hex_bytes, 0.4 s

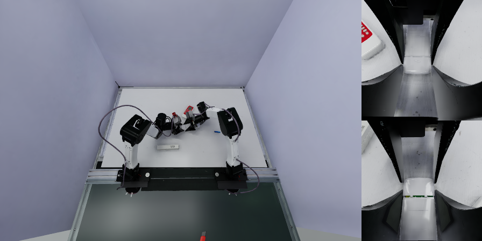R 43 939 512, -90 35 -26, -28 0 96, 50. L 18 925 505, 92 28 27, 28 1 -96, 48. Camera 957, 1 85 52, 100 -1 0

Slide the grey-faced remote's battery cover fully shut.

7F5806803800800800EC18418088698097E88098C3
